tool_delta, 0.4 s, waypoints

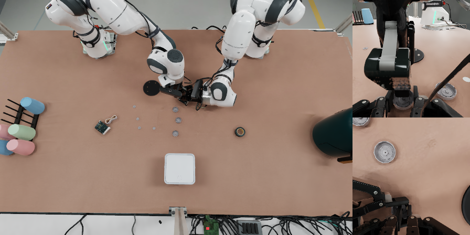R -13 1034 529, -1 100 0, -95 -1 32, 13. L -7 1047 529, -89 35 30, 32 0 95, 35. Camera 1061, -1 94 33, 100 1 0

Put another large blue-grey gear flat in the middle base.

R508537464500499500501 L500500500500500500465
